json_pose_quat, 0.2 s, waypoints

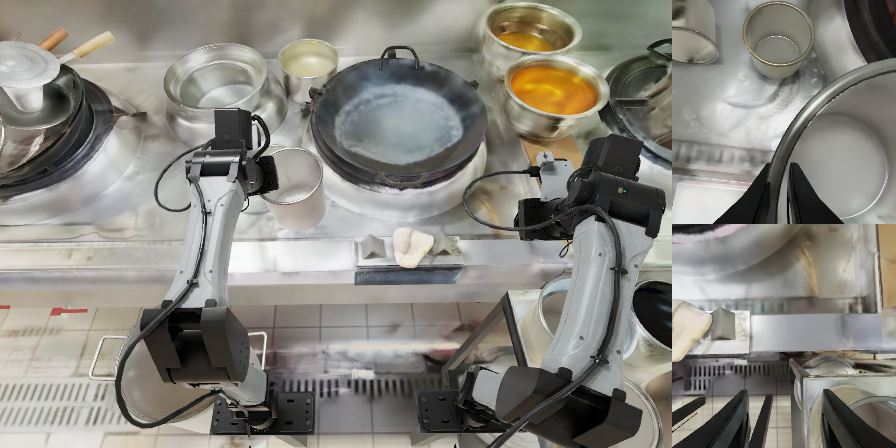R 267 -297 286, 50 -2 -87, -1 -100 1, 43. L 403 213 260, 60 0 -80, 13 -99 10, 10. Camera -111 40 859, 56 2 -83, -1 -100 -3
{"right": {"position": [0.267, -0.297, 0.286], "rotation": [0.008, 0.966, -0.003, 0.258], "gripper": 0.043}, "left": {"position": [0.403, 0.213, 0.260], "rotation": [0.025, 0.945, 0.077, 0.316], "gripper": 0.010}}

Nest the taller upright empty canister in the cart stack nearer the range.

{"right": {"position": [0.288, -0.268, 0.305], "rotation": [0.012, 0.962, -0.002, 0.274], "gripper": 0.044}, "left": {"position": [0.395, 0.185, 0.274], "rotation": [0.035, 0.942, 0.057, 0.328], "gripper": 0.000}}
